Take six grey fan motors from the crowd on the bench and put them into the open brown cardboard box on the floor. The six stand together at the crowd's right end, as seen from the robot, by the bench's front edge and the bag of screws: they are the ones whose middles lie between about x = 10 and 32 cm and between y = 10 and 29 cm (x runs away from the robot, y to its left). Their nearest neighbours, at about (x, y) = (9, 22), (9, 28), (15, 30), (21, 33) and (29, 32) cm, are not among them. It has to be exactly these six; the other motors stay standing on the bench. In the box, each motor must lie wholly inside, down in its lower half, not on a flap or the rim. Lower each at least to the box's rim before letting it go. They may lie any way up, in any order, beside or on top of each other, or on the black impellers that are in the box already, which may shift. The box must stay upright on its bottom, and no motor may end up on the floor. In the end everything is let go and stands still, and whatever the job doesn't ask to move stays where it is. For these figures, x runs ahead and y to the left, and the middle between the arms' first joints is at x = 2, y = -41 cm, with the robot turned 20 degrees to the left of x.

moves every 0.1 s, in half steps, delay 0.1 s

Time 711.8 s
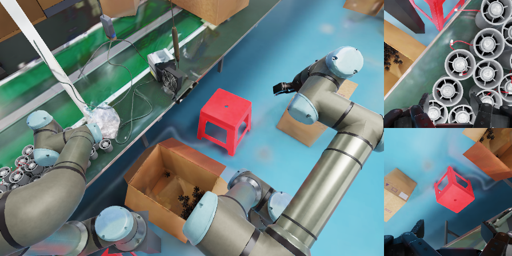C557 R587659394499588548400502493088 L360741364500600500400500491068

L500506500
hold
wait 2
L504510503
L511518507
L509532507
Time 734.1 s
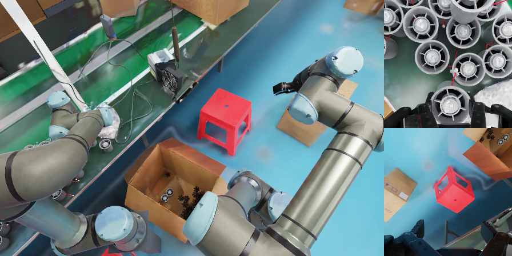C557 R587659394499588548400502493088 L367739389500600500468500595052

L500462500
L500484500
hold
hold
L514500496
L527500490
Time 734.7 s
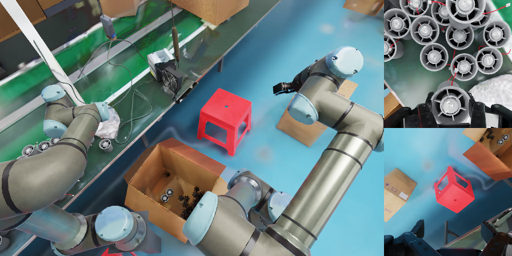C557 R587659394499588548400502493088 L367735389500600500468500595052

L564500479
L591500472
L628500461
L645500454
L655504449
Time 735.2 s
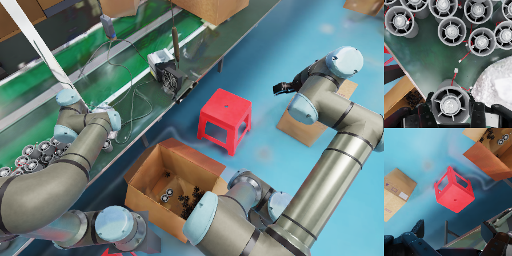C557 R587659394499588548400502493088 L389735382500600500468500595052

L655506449
L653524449
L651538449
L641566453
L635580456
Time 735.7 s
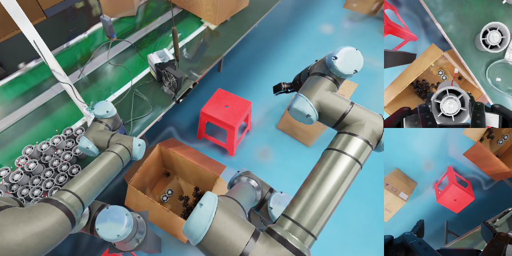C557 R587659394499588548400502493088 L423741371500600500468500595052

L616606460
L604618464
L583636471
L573644474
L554654479
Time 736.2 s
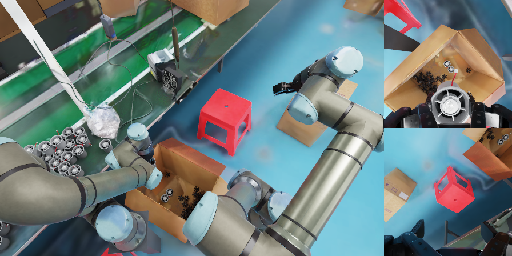C557 R587659394499588548400502493088 L445765364500600501468499595052

L544658482
L529660488
L523662489
L513664492
L509664495
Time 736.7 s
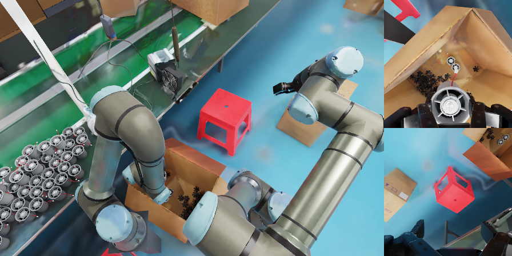C557 R587659394499588548400502493088 L453805361500600500468500595052

L503664496
L501664496
L500660498
L500654498
L500628498
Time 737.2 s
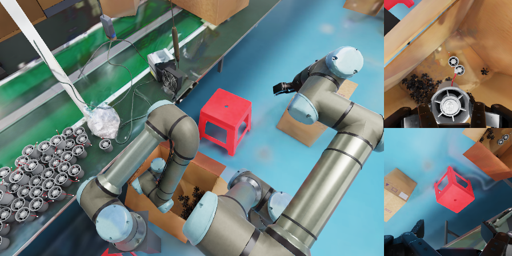C557 R587659394499588548400502493088 L454842361500600500468500595052

L500606498
L500568500
L500546498
L500520498
L500510498
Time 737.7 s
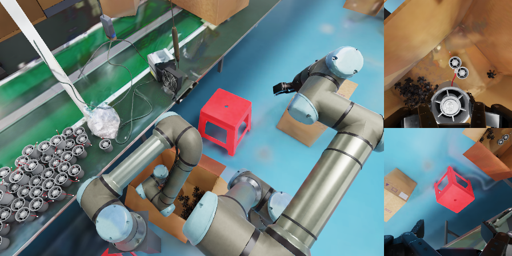C557 R587659394499588548400502493088 L454858361500600500468500595052

hold
hold
L500500500500500500520
L500498500500500500521
L500484500500500500520
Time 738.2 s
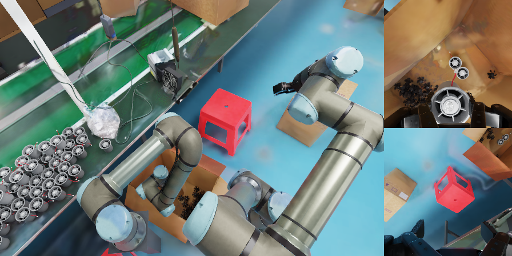C557 R587659394499588548400502493088 L454858361500600500468500595057

L500470500500500500511
L502432500
L502406500
L500366500
L500350500500498500500
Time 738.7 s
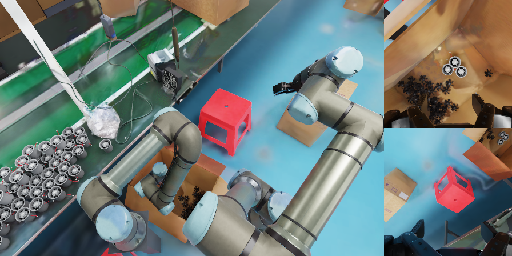C557 R587659394499588548400502493088 L454845360500600500468500595072

L500336500500492500500
L500338502500488500500
L496336503500484500500
L492336503500480500500
L484338504500474500500
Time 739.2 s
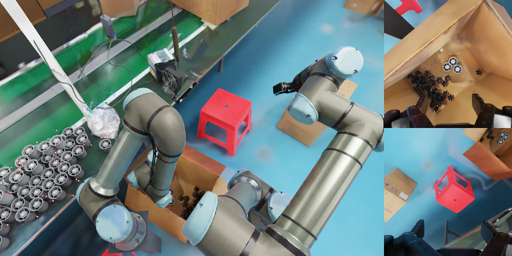C557 R587659394499588548400502493088 L454808361499600500461500592072

L479340507500470498500
L467340512502468498500
L457342514502466500500
L444348520502464500500
L432352523500462500500
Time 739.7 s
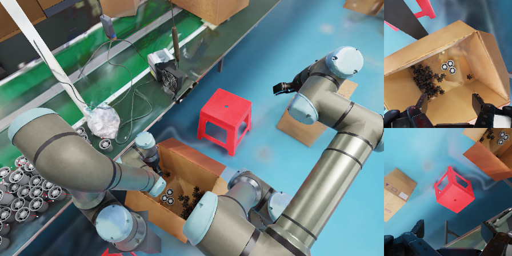C557 R587659394499588548400502493088 L447772363500600500440500580072

L413366530500460500500
L403376531500460500500
L382398538500460500500
L370412542500462500500
L357438546500464500500
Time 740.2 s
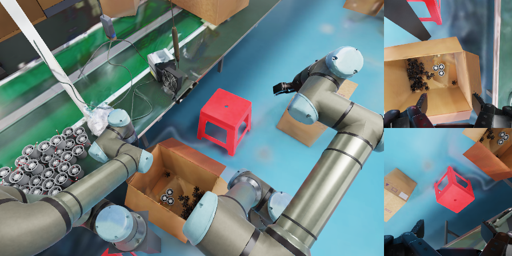C557 R587659394499588548400502493088 L425744370500600500418500558072

L353456546500464500500
L347478547500466500500
L345490547500470500500
L345498547500474500500
L343500549500478500500
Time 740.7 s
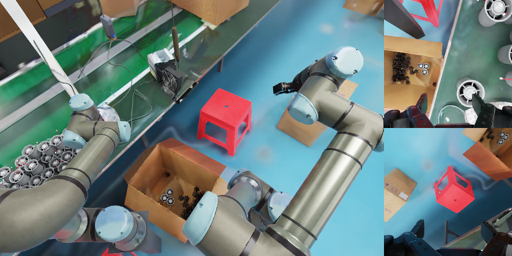C557 R587659394499588548400502493088 L391736381500600500406500534072

L349502547500482500500
L355506546500486500500
L382518536500492500500
L403528529
L442528516
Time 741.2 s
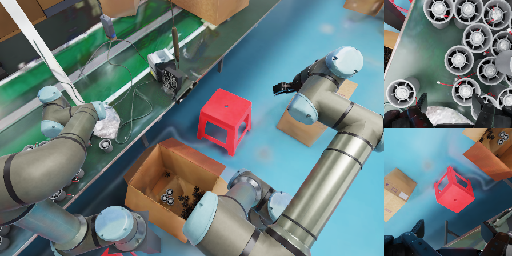C557 R587659394499588548400502493088 L360738391500600500403500523072

L461522511
L486512504
L492506503
hold
hold
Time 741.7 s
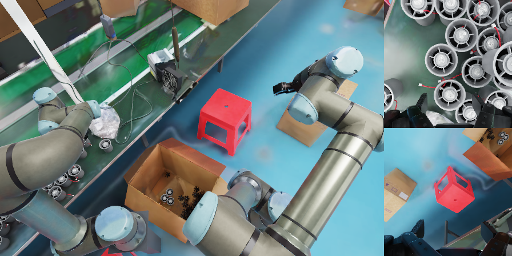C557 R587659394499588548400502493088 L353742393500600500403500523072

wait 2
L498508500
L498516500
L498532498
L499540496
L499546496
L500544498
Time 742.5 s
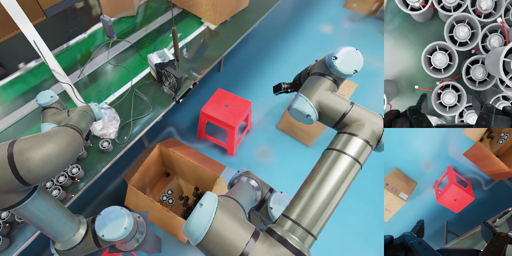C557 R587659394499588548400502493088 L353747393500600500403500523072

L500536498
L500526498
L501514496
L501510496
L502504498
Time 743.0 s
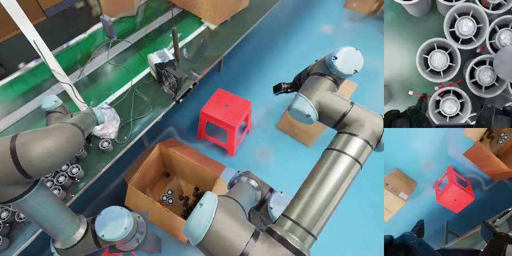C557 R587659394499588548400502493088 L353753393500600500403500523072

hold
L500498498500500500463
L500498498500500500463
L500496498500500500464
L500494498500500500481
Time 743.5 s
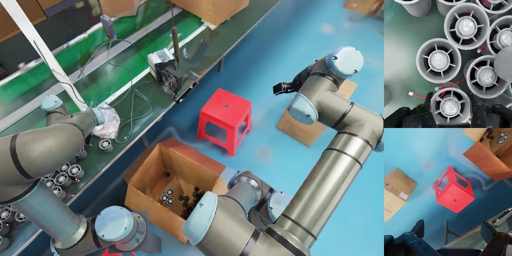C557 R587659394499588548400502493088 L353753393500600500403500523052

L500482498500500500484
L500470500500500500484
L500438500500500500484
L500412500
L500410500
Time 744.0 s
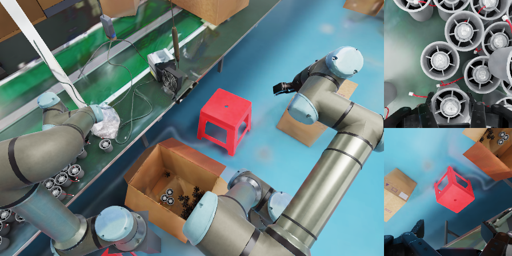C557 R587659394499588548400502493088 L353746393500600500403500523052

L500426500
L500462500
L500482500
hold
hold
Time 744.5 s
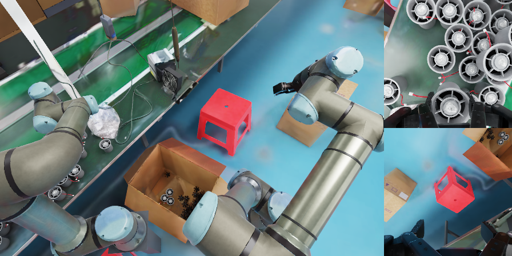C557 R587659394499588548400502493088 L353735393500600500403500523052

L514500498
L526500499
L562498498
L588498496
L626498495
L643500495
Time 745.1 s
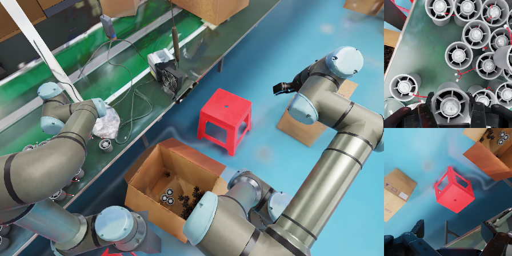C557 R587659394499588548400502493088 L368735392500600500403500523052

L654500493
L653500494
L654500493
L655500495
L653508494
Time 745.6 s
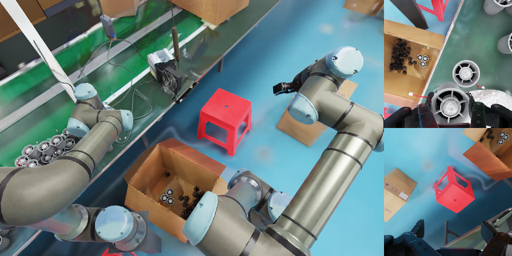C557 R587659394499588548400502493088 L403735391500600500403500523052

L653518494
L644540493
L640556493
L624584495
L614600495
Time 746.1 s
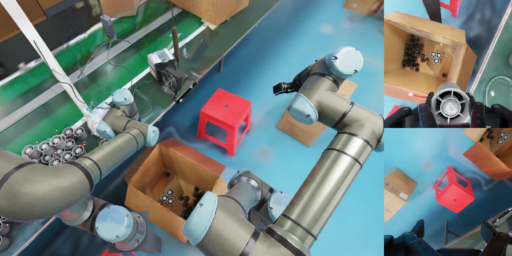C557 R587659394499588548400502493088 L436744390500600500403500523052

L594620495
L584628495
L564640495
L554644495
L538648495
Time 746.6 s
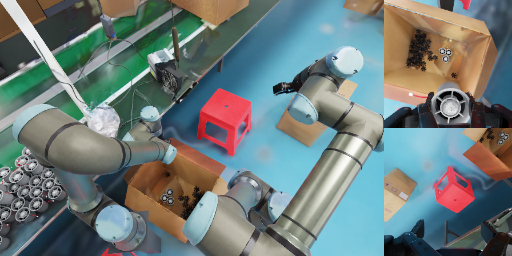C557 R587659394499588548400502493088 L454774390500600500403500523052

L532650496
L522654497
L516654496
L510652499
L506654497
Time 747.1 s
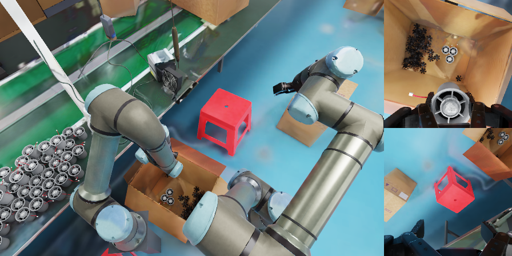C557 R587659394499588548400502493088 L459808389500600500403500523052

L502654500
L500654498
L500648500
L498644498
L500620498
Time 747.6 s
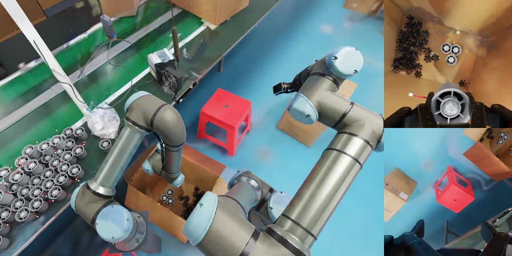C557 R587659394499588548400502493088 L460839389500600500403500523052

L500600498
L500564498
L500544498
L500518498
L500508500
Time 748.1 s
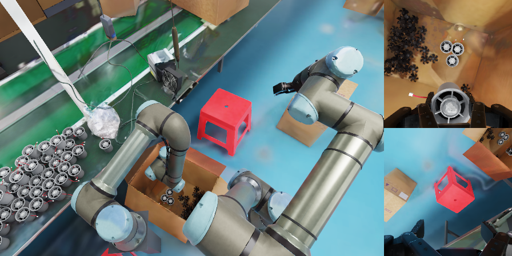C557 R587659394499588548400502493088 L459858389500600500403500523052

hold
hold
L500500500500500500521
L500500500500500500521
L500486500500500500521
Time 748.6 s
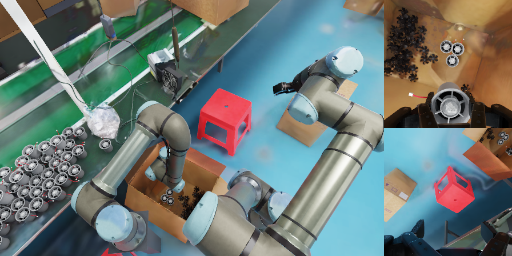C557 R587659394499588548400502493088 L459858389500600500403500523056

L500474500500500500511
L500436500
L500410500
L500374500
L500358500500502500500
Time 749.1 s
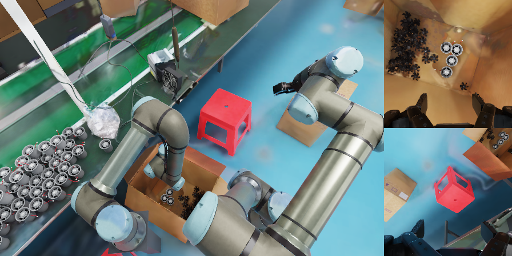C557 R587659394499588548400502493088 L459845389500600500403500523073

L500346500500506500500
L500346502500510500500
L498346500500516500500
L496346501500518500500
L490346499502522500500
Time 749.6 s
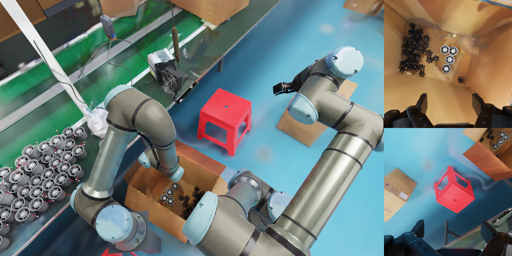C557 R587659394499588548400502493088 L459811389500600500405500530073

L488346500502524500500
L480348499500528500500
L476348499500530500500
L466350499500530500500
L462352499500532498500
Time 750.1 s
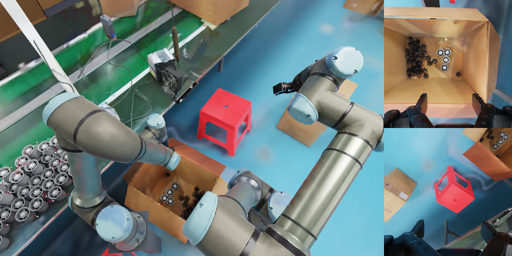C557 R587659394499588548400502493088 L455777389499600500413500549073

L445358499500532500500
L435362499500532498500
L413378498502530500500
L399390498500528500500
L376422494500528500500
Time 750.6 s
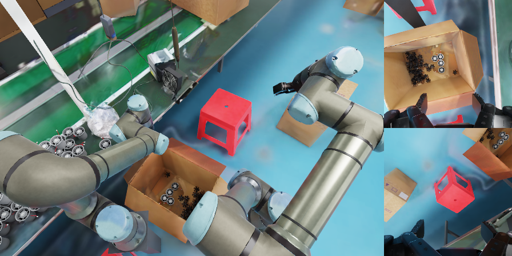C557 R587659394499588548400502493088 L440746388500600500428500569073

L362440494500526500500
L350474492500522500500
L350486494500520500500
L352504494500516500500
L358506493500512500500
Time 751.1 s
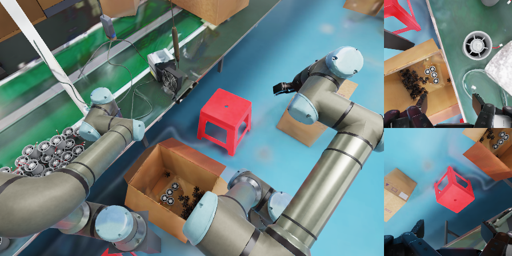C557 R587659394499588548400502493088 L408736387500600500442500582073

L384518495500506500500
L407526496
L443528498
L462522499
L486510500
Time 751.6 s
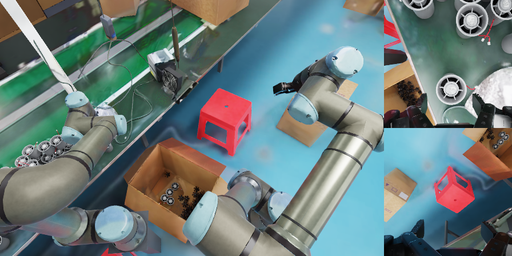C557 R587659394499588548400502493088 L386741386500600500446500584073

L494506499
hold
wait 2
L500510500
L500518500
L500532500
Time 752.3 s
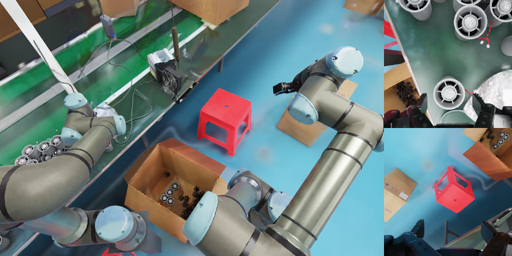C557 R587659394499588548400502493088 L385742386500600500446500584073

L502538500
L502544500
L502544500
L500536500
L500526500
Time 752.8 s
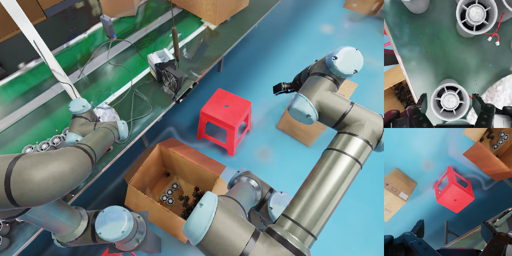C557 R587659394499588548400502493088 L385752386500600500446500584073

L500514500
L500510498
L500504498
hold
L500498500500500500463
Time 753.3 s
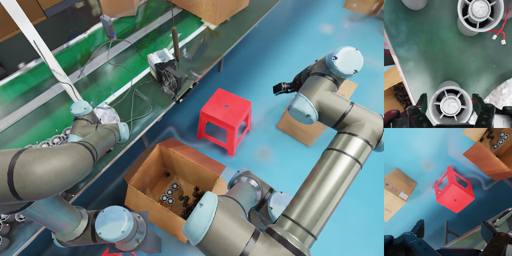C557 R587659394499588548400502493088 L385754386500600500446500584073

L500496500500500500463
L500494500500500500464
L500494500500500500481
L500482502500500500483
L500472502500500500483
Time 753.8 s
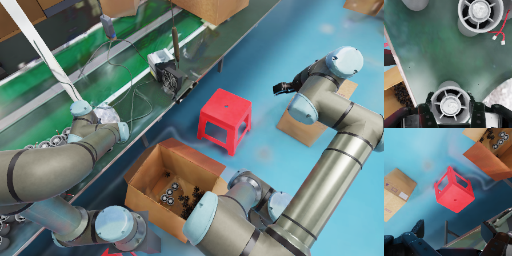C557 R587659394499588548400502493088 L385753386500600500446500584052

L500438502502500500483
L500414500
L500408502
L500426502
L500460502
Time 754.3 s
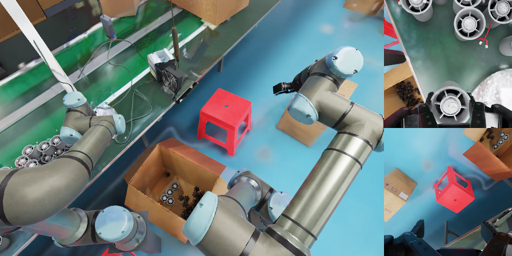C557 R587659394499588548400502493088 L385738386500600500446500584052

L500482502
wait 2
L512500498
L525500495
L563500487
L588500482
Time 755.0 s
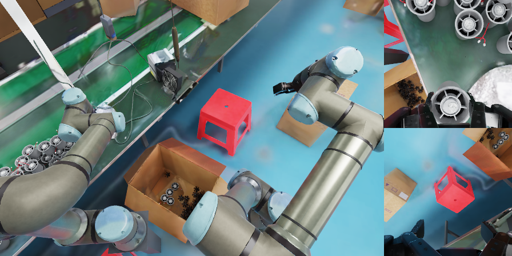C557 R587659394499588548400502493088 L388735385500600500445499584052

L624502475
L640502473
L652512471
L647522470
L643544471
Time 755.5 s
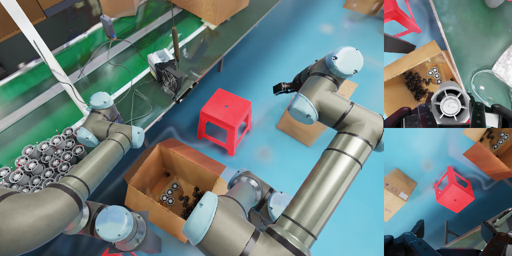C557 R587659394499588548400502493088 L420736379500600500445500584052

L638558473
L624584475
L614598477
L594618479
L582626483
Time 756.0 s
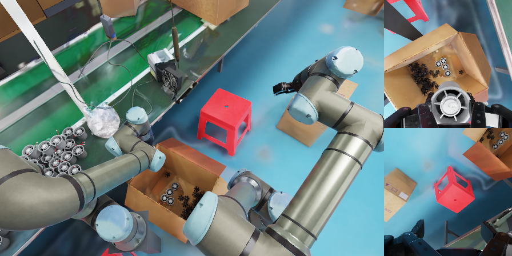C557 R587659394499588548400502493088 L446752375500600501445499584052

L563638486
L555642487
L539648491
L533650491
L521654493
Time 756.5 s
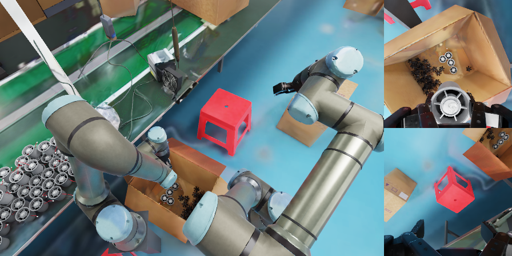C557 R587659394499588548400502493088 L460784372500600501445499584052

L517654492
L510654497
L506652497
L502654498
L500652498
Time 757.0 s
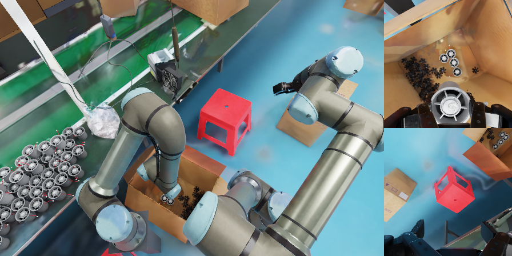C557 R587659394499588548400502493088 L463819372500600501445500584052

L500648498
L500644498
L498622498
L498600498
L500562498
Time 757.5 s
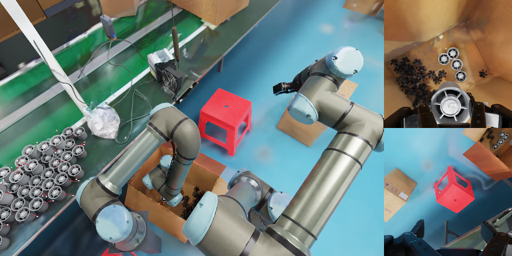C557 R587659394499588548400502493088 L463852371500600500446500584052

L500542498
L500518500
L500508500
hold
hold
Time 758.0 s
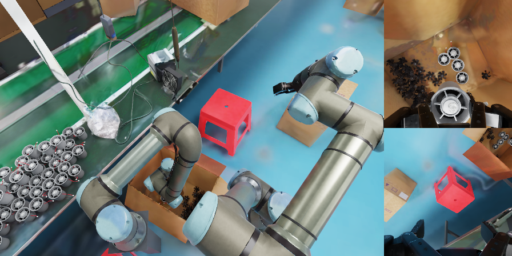C557 R587659394499588548400502493088 L463858371500600500445500584052

hold
L498500500500500500521
L498500500500500500521
L500486500500500500521
L500472500500500500511
L500436500
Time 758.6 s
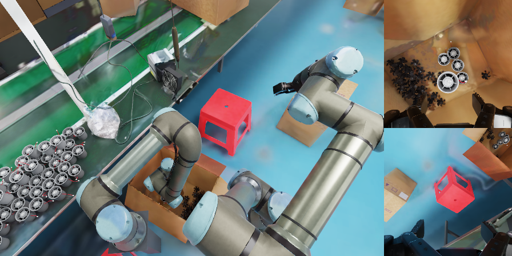C557 R587659394499588548400502493088 L463857371500600500445500584073

L500410500
L500374500
L500358500
L500344500500502500500
L500344500
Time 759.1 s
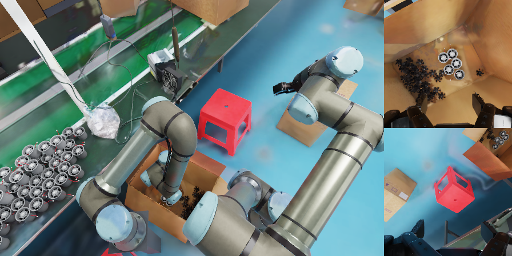C557 R587659394499588548400502493088 L463832371500600500446500584073

L498344500500504500500
L494346501500504500500
L488346502500506500500
L482346502500508500500
L472348504500508498500
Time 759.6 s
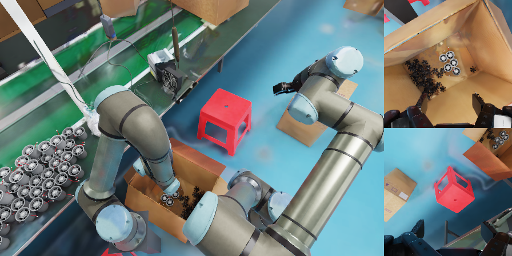C557 R587659394499588548400502493088 L461797371499600500449500586073

L464350503500508498500
L450356503500508500500
L442356504500510500500
L424366506502510500500
L412372506502510500500
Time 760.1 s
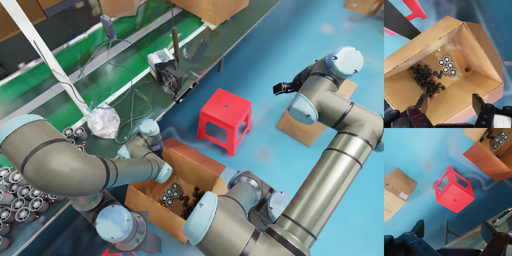C557 R587659394499588548400502493088 L449760372500600500456500590073

L394392506500510500500
L382400508500510500500
L368424508500510500500
L362436509502510500500
L352460510500510500500
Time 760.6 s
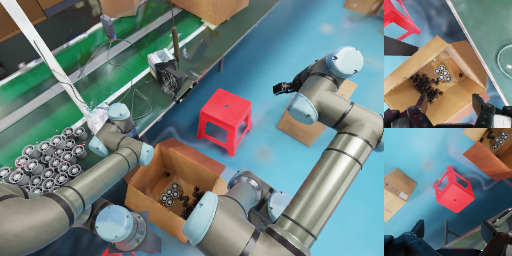C557 R587659394499588548400502493088 L425741373500600500462500593073

L348472508500508500500
L346488509500508500500
L347496506500508500500
L346500509500506500500
L346500509500506500500
